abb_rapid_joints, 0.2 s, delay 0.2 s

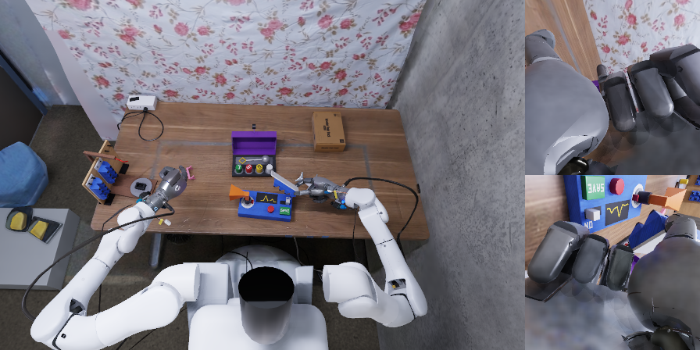R joints -74 -48 10 -126 24 -34 41, 415 -145 173, -28 88 -38, -75 5 66, 50, tips -63 -135 230, -62 -198 232, -21 -142 134, -1 -145 130, 17 -145 120. L joints 119 64 -37 -128 103 2 14, 467 351 224, 83 48 -29, 56 -77 32, 65, tips -85 130 217, -85 210 216, -35 150 115, -16 152 116, 7 158 113. Camera -142 16 1306, 49 -2 -87, 0 -100 2
T_ROB_R: MoveAbsJ [-73.8,-47.6,9.8,-125.8,23.9,-34.2,41.0], vmax, fine, tool0;
T_ROB_R: g_MoveTo 50.0;
T_ROB_R: Set_thumb [-63.0,-134.6,230.0];
T_ROB_R: Set_index [-61.9,-197.7,232.5];
T_ROB_R: Set_middle [-20.5,-141.6,133.7];
T_ROB_R: Set_ring [-0.7,-144.8,129.9];
T_ROB_R: Set_little [17.2,-145.5,119.6];
T_ROB_L: MoveAbsJ [119.4,63.6,-37.2,-128.2,102.9,2.2,13.8], vmax, fine, tool0;
T_ROB_L: g_MoveTo 65.2;
T_ROB_L: Set_thumb [-84.6,130.2,216.5];
T_ROB_L: Set_index [-85.1,209.7,216.4];
T_ROB_L: Set_middle [-35.4,149.9,115.0];
T_ROB_L: Set_ring [-15.6,151.7,115.9];
T_ROB_L: Set_little [7.4,157.6,113.5];

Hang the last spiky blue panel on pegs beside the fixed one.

T_ROB_R: MoveAbsJ [-62.4,-46.2,2.4,-119.1,28.2,-37.1,45.7], vmax, fine, tool0;
T_ROB_R: g_MoveTo 4.8;
T_ROB_R: Set_middle [-20.6,-141.7,133.6];
T_ROB_R: Set_little [17.2,-145.5,119.5];
T_ROB_L: MoveAbsJ [116.6,66.7,-36.6,-128.1,98.8,1.9,20.4], vmax, fine, tool0;
T_ROB_L: g_MoveTo 68.4;
T_ROB_L: Set_little [7.3,157.7,113.4];
